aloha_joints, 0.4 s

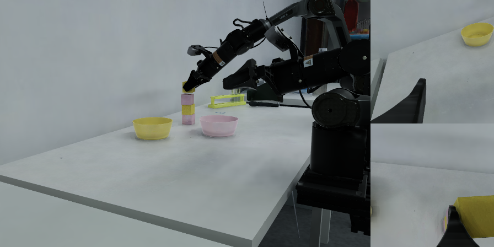R joints 33 116 -82 -59 26 71, 494 -69 130, 75 6 -66, 11 -99 2, 35. L joints -5 0 -1 4 22 13, 180 290 171, 96 -4 -28, -13 -94 -30, 100. Camera -63 967 245, 47 -86 -20, -88 -48 0
[-0.087, 0.003, -0.013, 0.062, 0.385, 0.229, 1.00, 0.583, 2.032, -1.434, -1.024, 0.460, 1.246, 0.35]

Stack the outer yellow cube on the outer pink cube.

[-0.087, 0.003, -0.013, 0.062, 0.385, 0.229, 1.00, 0.575, 2.046, -1.433, -1.043, 0.431, 1.269, 0.00]
